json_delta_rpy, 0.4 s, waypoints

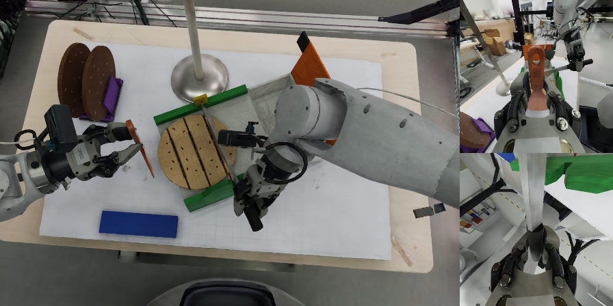R 318 25 168, -50 40 -77, 21 -80 -56, 13. L 416 221 253, 45 -89 -3, -89 -45 0, 25. Camera 192 37 906, 31 2 -95, 8 -100 0

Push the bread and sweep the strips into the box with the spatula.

{"right": {"position": {"x": -0.2, "y": 0.1, "z": 0.2}, "rotation": {"roll": 0.0, "pitch": 0.1, "yaw": 0.0}, "grip": 0.00}, "left": {"position": {"x": 0.2, "y": -3.4, "z": -4.8}, "rotation": {"roll": -0.1, "pitch": 0.2, "yaw": -0.2}, "grip": 0.00}}
